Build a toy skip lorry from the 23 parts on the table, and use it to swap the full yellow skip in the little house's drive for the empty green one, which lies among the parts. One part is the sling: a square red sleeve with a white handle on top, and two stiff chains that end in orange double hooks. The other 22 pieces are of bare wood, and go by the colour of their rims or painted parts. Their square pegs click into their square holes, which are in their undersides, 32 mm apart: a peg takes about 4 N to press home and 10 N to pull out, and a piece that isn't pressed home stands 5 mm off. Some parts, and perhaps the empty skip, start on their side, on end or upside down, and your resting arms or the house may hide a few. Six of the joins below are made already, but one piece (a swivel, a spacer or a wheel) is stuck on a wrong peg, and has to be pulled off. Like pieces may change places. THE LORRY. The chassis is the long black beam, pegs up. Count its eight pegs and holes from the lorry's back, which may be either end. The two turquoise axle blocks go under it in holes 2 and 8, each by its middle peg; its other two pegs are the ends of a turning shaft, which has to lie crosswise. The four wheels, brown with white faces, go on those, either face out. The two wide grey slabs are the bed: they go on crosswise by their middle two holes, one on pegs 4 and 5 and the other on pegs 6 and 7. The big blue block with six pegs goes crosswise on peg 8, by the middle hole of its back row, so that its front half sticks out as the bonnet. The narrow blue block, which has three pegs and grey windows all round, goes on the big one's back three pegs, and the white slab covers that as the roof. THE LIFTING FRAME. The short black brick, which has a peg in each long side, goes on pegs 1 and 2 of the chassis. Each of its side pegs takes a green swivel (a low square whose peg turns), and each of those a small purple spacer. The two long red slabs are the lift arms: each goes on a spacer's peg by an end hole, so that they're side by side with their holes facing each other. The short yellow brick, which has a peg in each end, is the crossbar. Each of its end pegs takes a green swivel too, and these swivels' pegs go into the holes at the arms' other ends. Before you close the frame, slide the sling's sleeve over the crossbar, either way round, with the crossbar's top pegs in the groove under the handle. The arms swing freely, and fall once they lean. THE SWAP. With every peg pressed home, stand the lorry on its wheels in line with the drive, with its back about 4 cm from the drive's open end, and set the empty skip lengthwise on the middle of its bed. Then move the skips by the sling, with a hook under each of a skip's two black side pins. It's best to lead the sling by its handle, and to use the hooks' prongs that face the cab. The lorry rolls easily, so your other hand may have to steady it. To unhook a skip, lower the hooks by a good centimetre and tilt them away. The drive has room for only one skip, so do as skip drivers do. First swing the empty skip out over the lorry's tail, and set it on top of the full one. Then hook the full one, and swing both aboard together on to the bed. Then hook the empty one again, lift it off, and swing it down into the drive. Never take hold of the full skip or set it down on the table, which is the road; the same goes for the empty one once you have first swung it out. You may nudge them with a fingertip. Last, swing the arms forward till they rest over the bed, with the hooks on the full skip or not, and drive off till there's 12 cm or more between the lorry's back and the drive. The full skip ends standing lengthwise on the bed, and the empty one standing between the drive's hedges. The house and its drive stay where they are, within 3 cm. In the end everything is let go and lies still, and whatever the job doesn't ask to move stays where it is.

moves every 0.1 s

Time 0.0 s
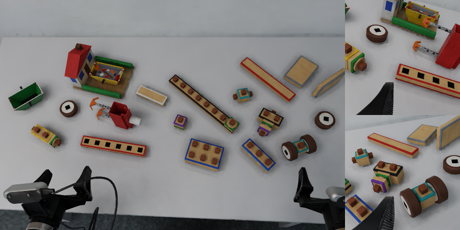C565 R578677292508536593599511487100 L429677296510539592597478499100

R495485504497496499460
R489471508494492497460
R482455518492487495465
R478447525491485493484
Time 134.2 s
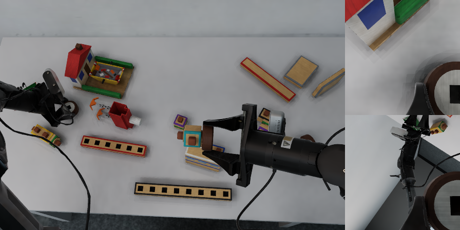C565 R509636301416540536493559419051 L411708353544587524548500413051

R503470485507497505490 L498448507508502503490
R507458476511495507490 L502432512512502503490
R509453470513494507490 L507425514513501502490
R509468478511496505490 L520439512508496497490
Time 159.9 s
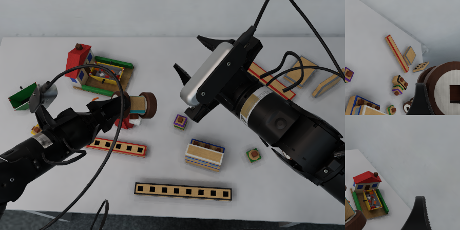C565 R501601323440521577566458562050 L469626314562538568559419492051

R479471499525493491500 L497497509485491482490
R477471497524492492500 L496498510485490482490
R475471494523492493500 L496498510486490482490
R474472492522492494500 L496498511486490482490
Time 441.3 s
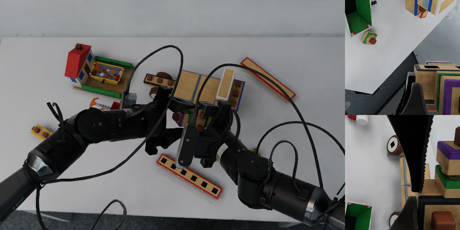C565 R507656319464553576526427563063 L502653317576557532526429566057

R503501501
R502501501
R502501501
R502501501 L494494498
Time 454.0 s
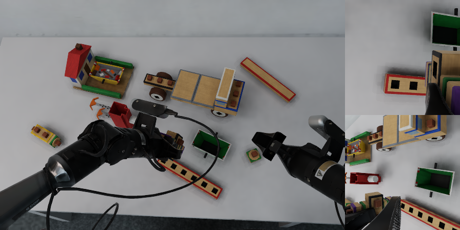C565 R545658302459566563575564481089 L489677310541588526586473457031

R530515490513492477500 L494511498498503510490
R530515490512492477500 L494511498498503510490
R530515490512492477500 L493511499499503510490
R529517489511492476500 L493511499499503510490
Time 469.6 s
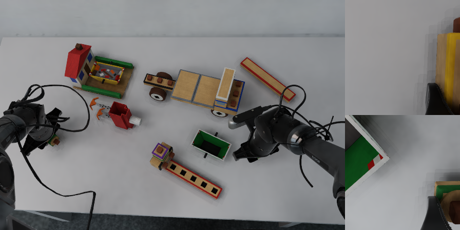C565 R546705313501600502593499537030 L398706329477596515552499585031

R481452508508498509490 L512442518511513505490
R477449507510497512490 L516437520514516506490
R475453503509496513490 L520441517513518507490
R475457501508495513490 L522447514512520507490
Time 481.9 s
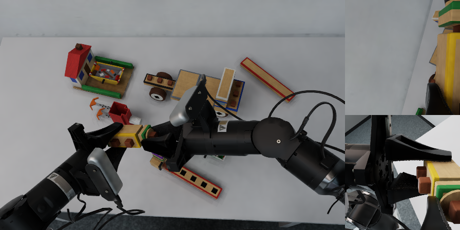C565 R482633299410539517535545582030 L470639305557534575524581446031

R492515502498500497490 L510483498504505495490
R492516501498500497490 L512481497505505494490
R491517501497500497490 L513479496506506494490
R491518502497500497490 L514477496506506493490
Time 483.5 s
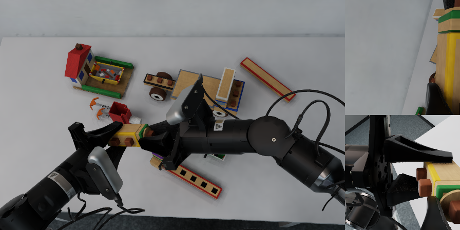C565 R481634300410539517535545582030 L469639306556534575524581446031

R500498499500501501490 L500501500500500500490
R501496499 L498504501499499502490
R500497500 L499502501
R500497499 L499502501
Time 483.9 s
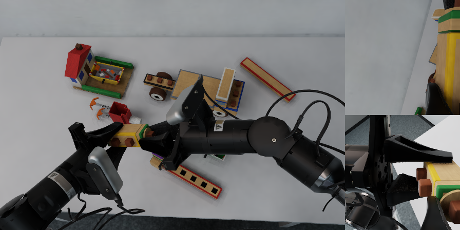C565 R481634299410540517535545582030 L469639305557534575524580445031

R499497498500500501527 L498502501
R499497499500500501527 L499501501
R499497499500500501522
R499497499 L499502501
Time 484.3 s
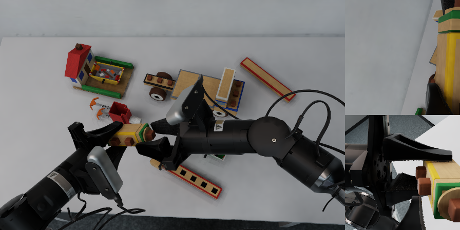C565 R481634299410540517535545582056 L470639306557534575524580445031

R499497499 L498503501
R499497499 L499503501
R499498499 L499503501
R507494499 L500502500
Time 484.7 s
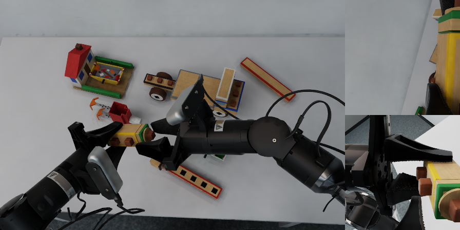C565 R481633299410540517535545582056 L469639306556534575523581446031

R515491499
R523489496498500501500
R529491495496501500500 L500501500
R521496494489503500500 L499501500499499499490
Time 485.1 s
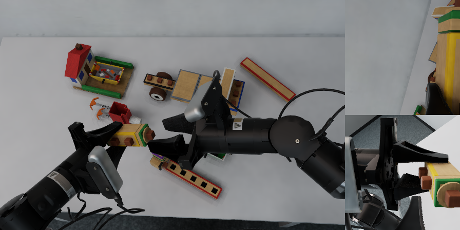C565 R488628298409537518535547581056 L469639306556535575524580445031

R512499495482505500500 L499501500497498498490
R505502496477507500500 L498501499496498497490
R503501498476508500500 L498500499496498497490
R503498498476509500493 L499499499497498497490
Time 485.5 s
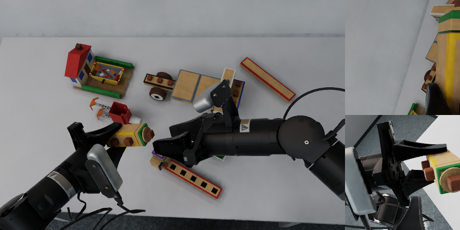C565 R490627296410540515540566564055 L469640306555537575526578443031

R503497498477509501493 L499499499497498497490
R503498498477509501500 L498499499496498497490
R502498498477509501500 L498499499496498497490
R502499498477509500500 L499500498496499498490
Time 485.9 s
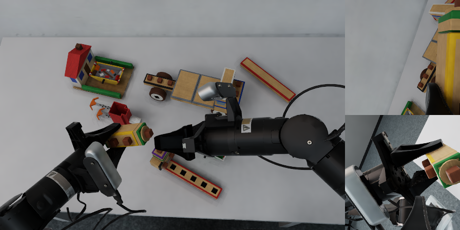C565 R491626296410542514544581540050 L468640305554538575529575440031

R502500499477509500500 L500502498496498498490
R501503500477509499500 L500503499496498498490
R500505501477510499500 L501504500495498498490
R500508503476510498500 L501505500495499499490
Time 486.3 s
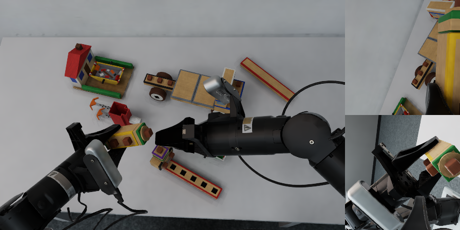C565 R491625295411544513546588513050 L468642305553541574532571437031

R499510504476510498500 L502506499495499499490
R498513505476510497500 L502508499495499500490
R498515506477511497500 L502509500495499500490
R498516507477511496500 L503510500495499500490
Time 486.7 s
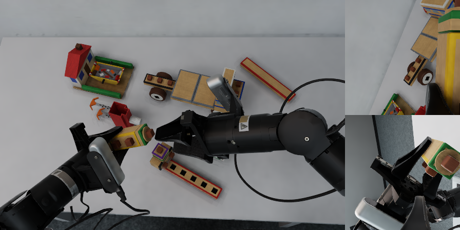C565 R491628296413548512546587484050 L469645305552546572532568434031

R498517507477511496500 L504511500494499500490
R498517507477512496500 L504512499494499500490
R498518507477512496500 L504513499494499500490
R498518507478512496500 L504513498494499500490
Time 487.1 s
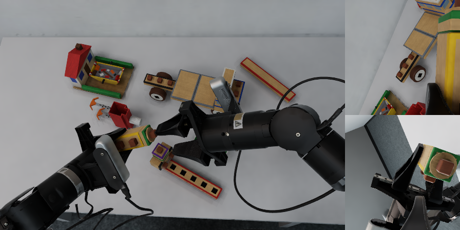C565 R491632298416553511544579457050 L470648305551550570532564431031

R497518506478512496500 L503514498493499500490
R498518506478512496500 L503515497493499501490
R498517506478513496500 L503515497493499501490
R494518506481511497500 L502513498494499501490
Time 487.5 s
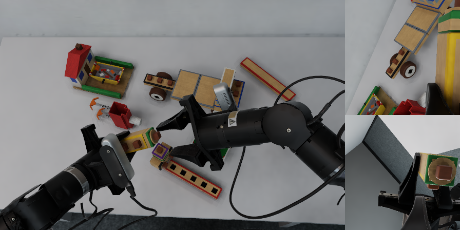C565 R491636300418557510537565434050 L471652305549555567533560427031

R490518506485508497500 L501511498496500501490
R490516505490505498500 L501508498497500500490
R489513504495503498500 L500506498
R490511504 L500505498
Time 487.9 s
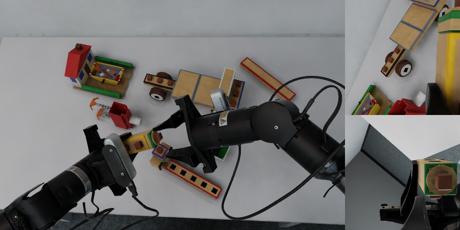C565 R488640300420559508535556425050 L471653305549557566533558426031

R490510504 L500504498
R490510505 L500505499
R490510505 L500504499
R490510505 L500504499
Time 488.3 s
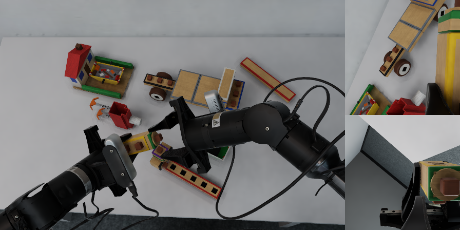C565 R486642301420560508535556425050 L471654304549557565532558425031

R492508504 L500502499
R495506504
R496505503
R497505504
R497504504
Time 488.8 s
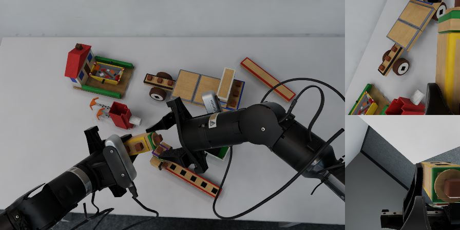C565 R485643301420560508535556425050 L471654304549558565532558425031

R497505504
R498503503
R499502501
R499501500
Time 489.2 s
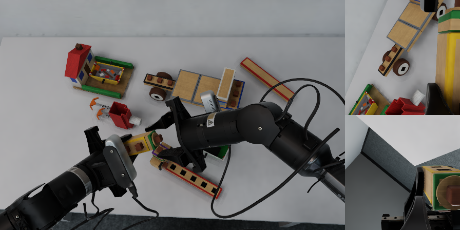C565 R484644302420560508534556424050 L471654304549558565532558425031

hold
hold
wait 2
R494505501
R489509501501499500500
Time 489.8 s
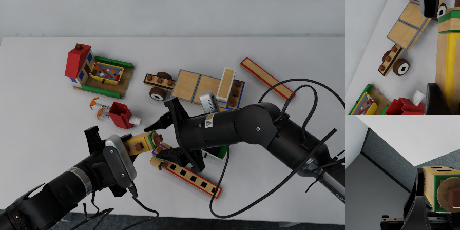C565 R483645302421560508534556425050 L471654304549558565532558425031

R488509501
R489508501
R490506500
R491505500
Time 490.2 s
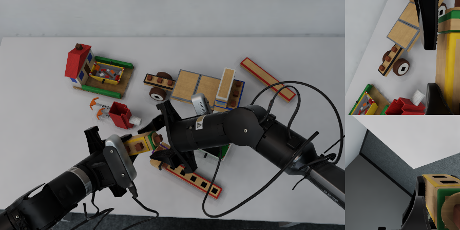C565 R480648302421561509535556425050 L471654304549558565532558425031

R494502500
R494502500
R493502500
R492503500
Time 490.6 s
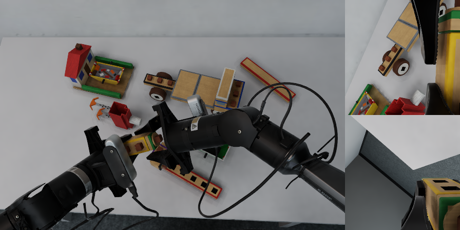C565 R478650302421561508535556425050 L471654304549558565532558425031

R493502500
R495500500500500502460
R497498500500500502460
R498498500500499501466
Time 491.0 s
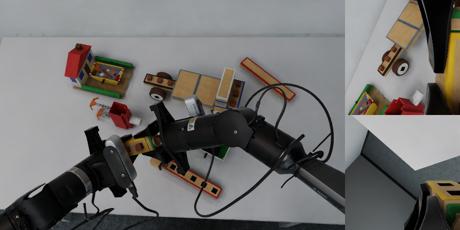C565 R476650303421560509534557425031 L471654304549558565532557425031

R499499498500499501470
R499499498500499501470
R499499498500499501470
R499499498
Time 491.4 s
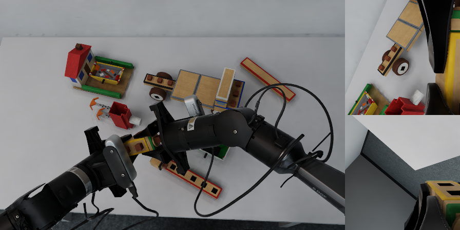C565 R476650303421560509534557425031 L471655304549558565532557425031

R500499498
R500498498
R500498498
R500498498
R500499498
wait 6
R501499500 L500500500
R501500502501501500490 L499501500499499501490
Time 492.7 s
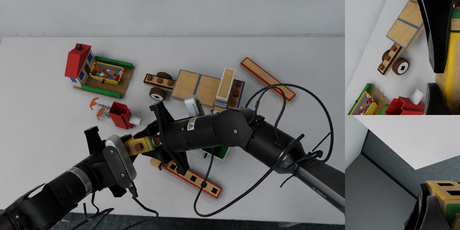C565 R476650303420560509534557425031 L471655304549558565532557425031

L499501500499500501527
L498501500499499500527
R501500502 L498501500500500501522
R502501505 L498501501
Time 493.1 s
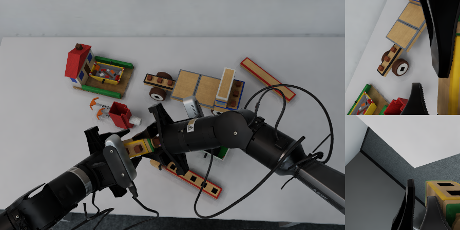C565 R476650302420559508535558426031 L471654304550558565533557425057

R502501505 L498501501
R502501505 L497502500
R501500504 L497502500
R501501503 L494497494
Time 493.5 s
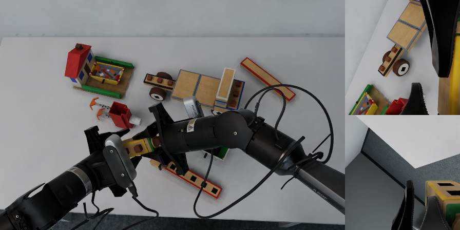C565 R476650302420559509534557425031 L471654304549558565532558425057

R501501502 L491492488
L486486481
L484480477
R503505499504497497490 L480485481499496500500
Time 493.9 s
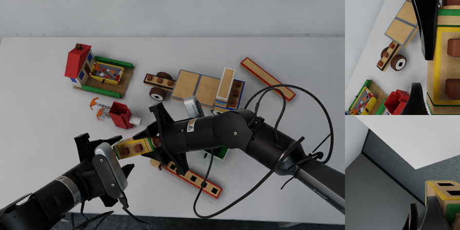C565 R476650303420560509534557426031 L467650298549559564532557424057

R506509497507494495490 L476491488497493499500
R510514494512489492490 L476500496496490497500
R512518491516485490490 L478506501495489497500
R513519488517483489490 L480511502494488496500
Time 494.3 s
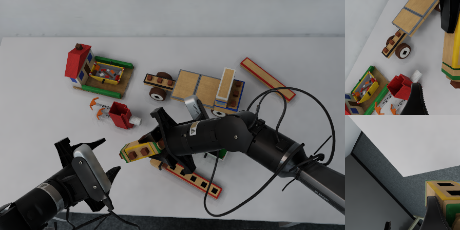C565 R479655302425565510546563437031 L460648297545559567541553426057

R514520487517482488490 L481515501493488496500
R515520486516481488490 L481517500493488496500
R515520485516480488490 L481517500493488495500
R516520485516479488490 L482516500494488495500
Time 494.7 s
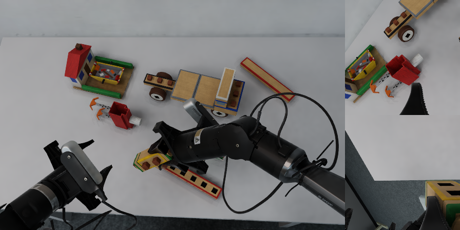C565 R484661300432573510564565459031 L454652298539562569554545429057

R516519486516479488490 L484516499494489495500
R516519487515479488490 L485514499495489494500
R517518487515479488490 L485513500495488494500
R517518488515479488490 L486513499495489494500
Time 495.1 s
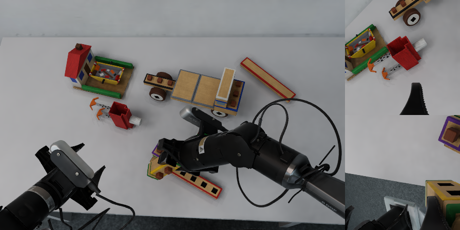C565 R489666297440579509577561484031 L449656298533564570565538435057

R518518488514479488490 L486513499496489493500
R518518489514478488490 L487513498496489493500
R519517489513478488490 L488513498497489494500
R519517489513478488490 L488512498497489494500
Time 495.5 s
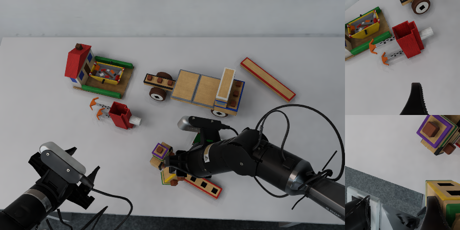C565 R495672294448585510585551510031 L444660298529565571576529442057

R519516490513478488490 L487512498497488493500
R520516491512478488490 L486512498497488494500
R520515491512477487490 L487512498497488493500
R520515492512477487490 L489512498497488492500
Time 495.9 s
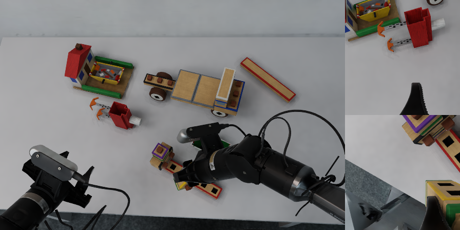C565 R501676292456589511586537536031 L440663297523565572585522453057

R521515492511477487490 L489512498498488492500
R521514493511477487490 L489511498498488492500
R521513493510477487490 L489511497498488493500
R521513493510477487490 L490511497498488492500
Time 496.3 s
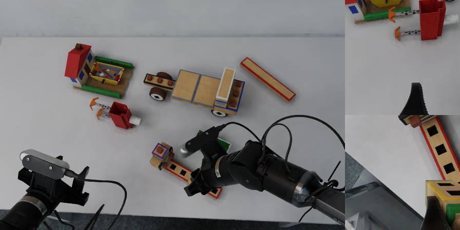C565 R508680291466593513578521559031 L436666297518565574593514465057

R522513494510477487490 L490511497499488492500
R521512494509477487490 L491511498499489492500
R520510495508479488490 L492510498499490493500
R516508496506483490490 L494508499499492495500
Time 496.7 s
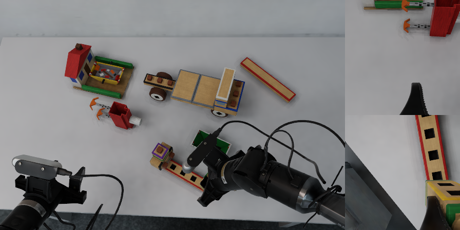C565 R514684290474595516565505576031 L433669296514565575597506477057

R511509496503489493490 L496506499500495496500
R507510496502492495490 L498505499500497498500
R505510496501494496490 L499504499
R503510497501495497490 L499504499500498499500
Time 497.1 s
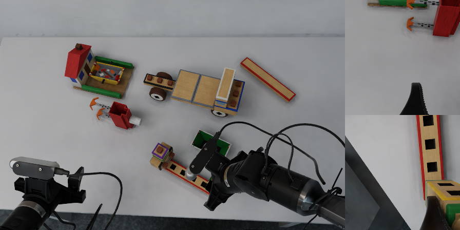C565 R516686289477596516559501580031 L432669296513565575598504480057

R502510498501495498490 L499504499
R501510499501496498490 L499504499500498499500
R500508499501496498490 L499504500
R500506499500497498490 L499504500
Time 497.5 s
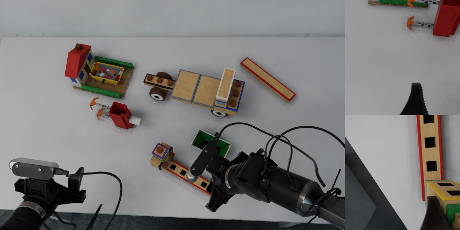C565 R517688289477596517558500582031 L432670296513565575598502481057

R500505499500498498490 L499502500
R500504498
R500504498
R500504498
